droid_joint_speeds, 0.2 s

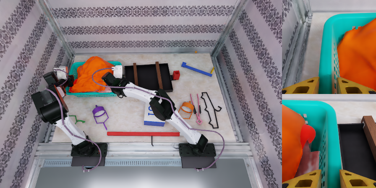R joints 56 148 128 -24 44 35, 454 153 106, 86 3 -50, 3 -100 -1, 16. L joints 31 107 55 20 28 15, 453 487 107, 88 -1 -48, 0 -100 2, 16. Camera -164 -4 945, 50 2 -87, 0 -100 -2

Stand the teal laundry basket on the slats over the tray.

[-0.01, 0.02, 0.49, -0.47, 0.00, 0.00, 0.99, 0.00, -0.04, 0.20, -0.34, -0.02, -0.04, 1.00]
